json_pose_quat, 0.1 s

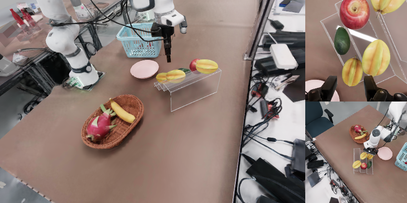R 576 112 208, 2 0 -100, 37 -93 1, 48. Camera 880 -591 706, -38 57 -73, 90 41 -15
{"arm": {"position": [0.576, 0.112, 0.208], "rotation": [0.001, 0.983, 0.186, 0.008], "gripper": 0.048}}

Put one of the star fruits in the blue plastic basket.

{"arm": {"position": [0.593, 0.097, 0.207], "rotation": [-0.002, 0.986, 0.167, 0.004]}}
